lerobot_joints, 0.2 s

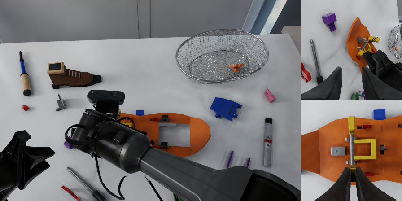R joints 56 130 -106 -23 59 70, 359 74 83, 41 -3 -91, -9 -100 -1, 8. L joints 7 73 -28 -71 41 14, 277 208 151, 54 -51 -67, 49 -46 74, 28. Camera 83 -6 643, 56 -2 -83, -3 -100 0
{"right_j1.pos": 55.9, "right_j2.pos": 130.0, "right_j3.pos": -106.3, "right_j4.pos": -22.9, "right_j5.pos": 58.5, "right_j6.pos": 69.7, "right_grip.pos": 8, "left_j1.pos": 7.1, "left_j2.pos": 73.1, "left_j3.pos": -27.5, "left_j4.pos": -71.3, "left_j5.pos": 40.6, "left_j6.pos": 13.6, "left_grip.pos": 28}

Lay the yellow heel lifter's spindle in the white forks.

{"right_j1.pos": 56.0, "right_j2.pos": 130.2, "right_j3.pos": -106.3, "right_j4.pos": -23.3, "right_j5.pos": 58.3, "right_j6.pos": 70.0, "right_grip.pos": 0, "left_j1.pos": 7.1, "left_j2.pos": 73.1, "left_j3.pos": -27.5, "left_j4.pos": -71.3, "left_j5.pos": 40.6, "left_j6.pos": 13.6, "left_grip.pos": 29}
